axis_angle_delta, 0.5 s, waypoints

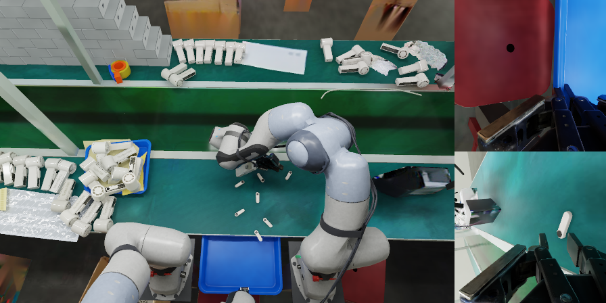R 384 -164 60, -21 -85 -47, 9 47 -88, 29. L -115 -1 -41, 53 12 -84, 85 0 53, 7. Camera -134 43 1208, 46 2 -89, 3 -100 -1

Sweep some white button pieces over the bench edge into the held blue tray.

right position: 1.3 0.1 -3.1; rotation: -0.72 -0.37 0.59 1.9; gripper: 2.9
left gripper: 0.0
